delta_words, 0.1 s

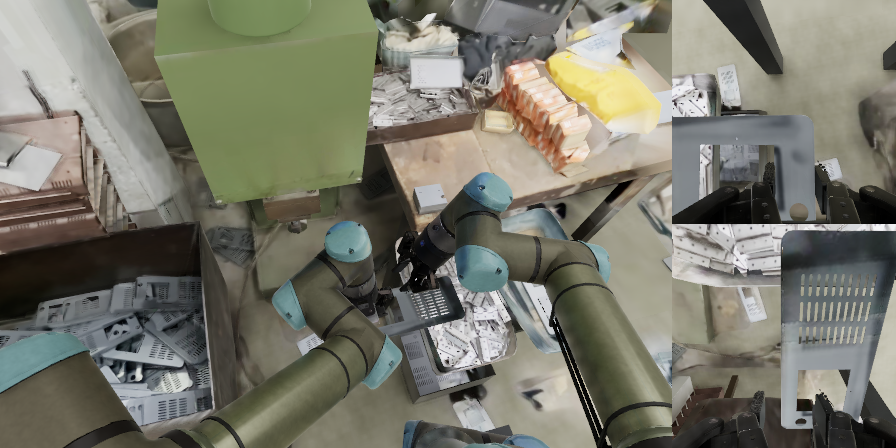R 146 854 387, -36 93 -9, 24 0 -97, 45. L 66 920 322, 15 98 -8, -96 13 -24, 34. Camera 1358, 0 85 53, 100 0 0

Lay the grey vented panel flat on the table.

R down 2 near 1 tipaway 0 close 1 L right 0 tipaway 0 close 34
